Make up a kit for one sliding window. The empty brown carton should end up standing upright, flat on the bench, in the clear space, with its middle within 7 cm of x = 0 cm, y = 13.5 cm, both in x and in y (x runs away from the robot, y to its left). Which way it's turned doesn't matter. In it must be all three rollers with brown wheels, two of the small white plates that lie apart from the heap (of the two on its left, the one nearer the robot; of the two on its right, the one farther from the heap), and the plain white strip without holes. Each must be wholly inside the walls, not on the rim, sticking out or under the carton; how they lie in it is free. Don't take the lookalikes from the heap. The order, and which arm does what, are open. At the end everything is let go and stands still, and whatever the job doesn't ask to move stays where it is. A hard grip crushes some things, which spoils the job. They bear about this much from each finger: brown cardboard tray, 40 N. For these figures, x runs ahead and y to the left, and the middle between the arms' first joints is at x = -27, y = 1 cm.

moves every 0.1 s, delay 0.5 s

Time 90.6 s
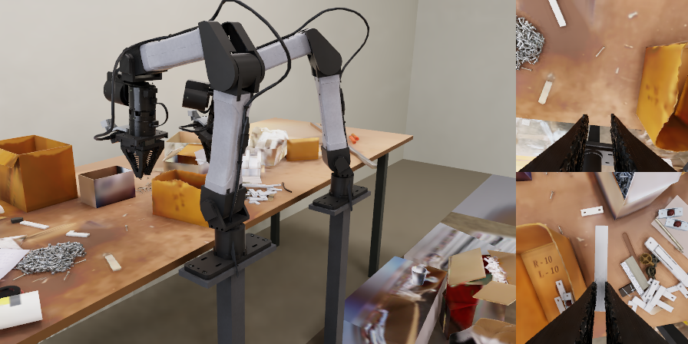C517 R465583553478594526572498569012 L434576498493600503549501587026

R487520478498483500500
R488527484497485502500
R491531488497489503500
R490528489497492504500
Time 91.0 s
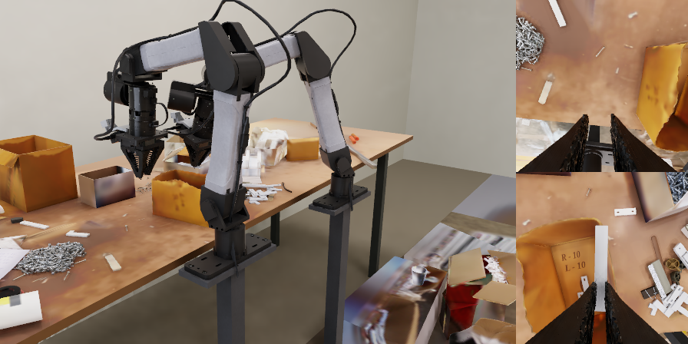C517 R455583540474594523563498578012 L434576498493600503549501587026

R487521490496494505500
R486509490496495506500
R487505490496496506500
R489505491497497505500
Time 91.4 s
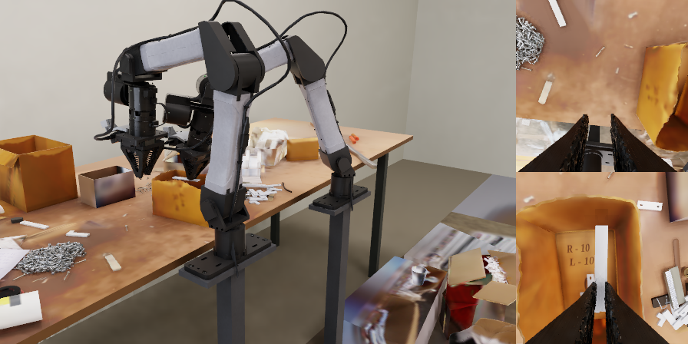C517 R456594537476595521552495585012 L434576498493600503549501587026

R491506492497497504500
R492507492497497503500
R493505492497497503500
R492503492497497503500
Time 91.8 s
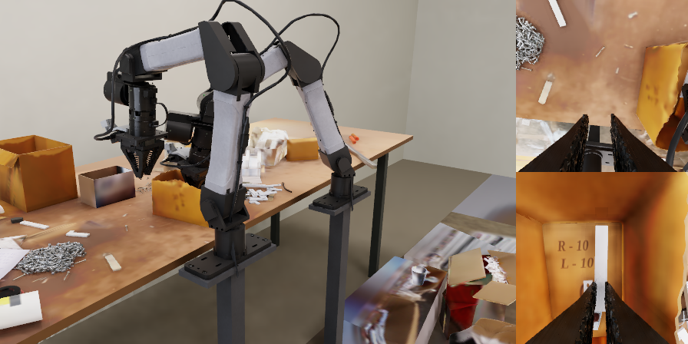C517 R455601537475595520551496586012 L434576498493600503549501587026

R493503492497497503500
R493503492497497503500
R494501492498497503500
R493499492498497503500
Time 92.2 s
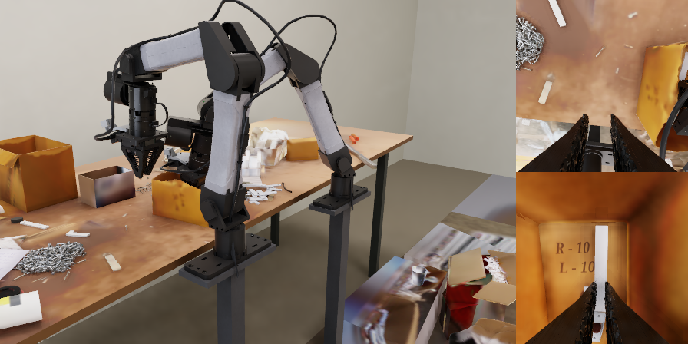C517 R454605537474595519551496586012 L434576498493600503549501587026

R493499492498497502500
R494499492498497502500
R493499492498497503500
R493499492498497503515
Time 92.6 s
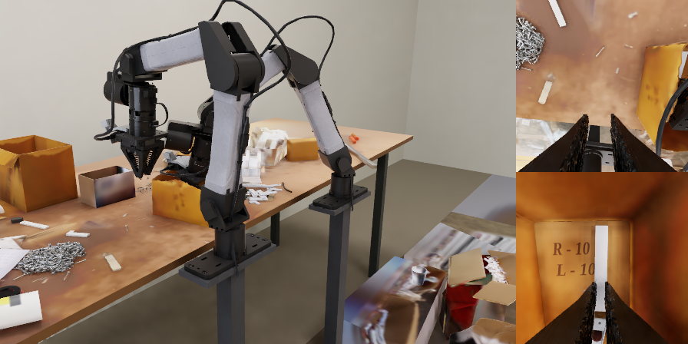C517 R454607537474595519550496586012 L434576498493600503549501587026

R494499493497498502515
R494499494497498502510
R494499494497499502500
R495499494498499502500
R495499495498499502500
R495499496
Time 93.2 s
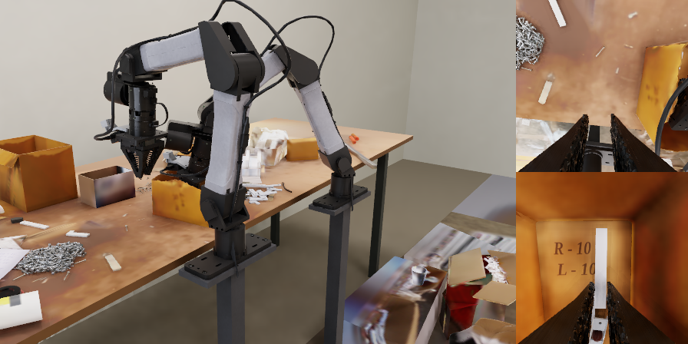C517 R454607536473594519549496587026 L434576498493600503549501587026

R496499496
R496499496
R497500497
R498500498
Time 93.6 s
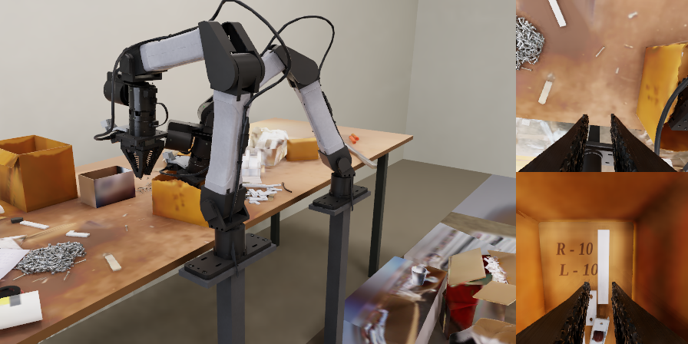C517 R454607536473594519549497587026 L434576498493600503549501587026

hold
R503497502
R503497503
R503497503
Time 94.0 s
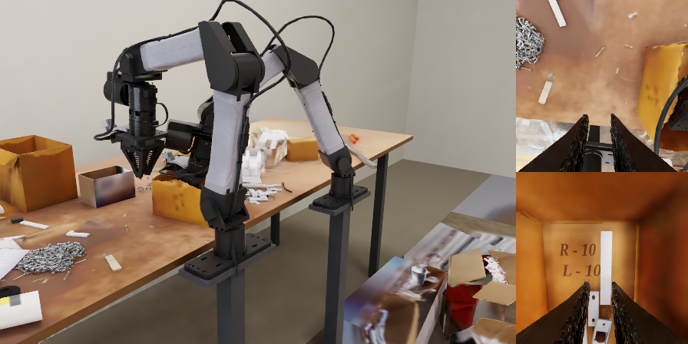C517 R452607535471594517548499588026 L434576498493600503549501587026

R503497503
R503497503
R503497502
R502497502
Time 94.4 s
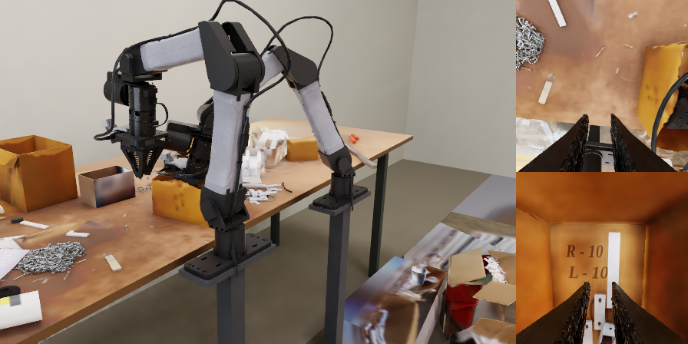C517 R452608534470594516548500588026 L434576498493600503549501587026

R502497502
R501497502
R501497502
R500497501
R499496501
R499496501
R499496501
R498496500
R498496500
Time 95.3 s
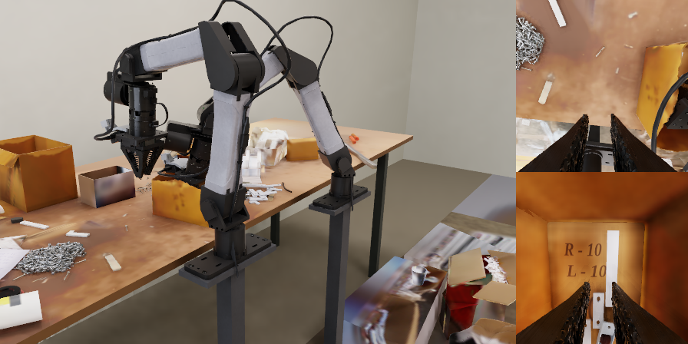C517 R453608534471594516548500588026 L434576498493600503549501587026

R498497501
R498497501
R499498500
hold
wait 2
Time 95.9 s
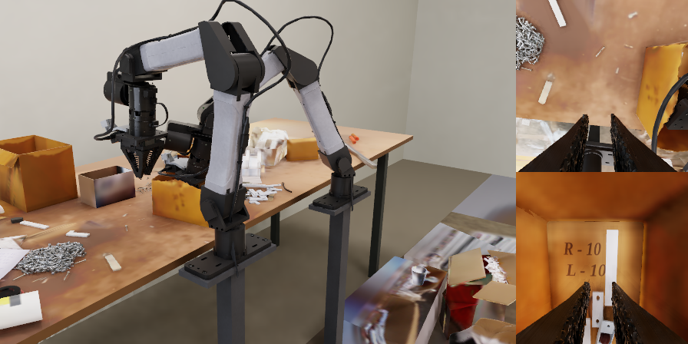C517 R453607534471594516548500588026 L434576498493600503549501587026

hold
R499481500
R500462500
R498439500500501502505
R498425500501502504505
R505434511503504503508
R513449521504505501506
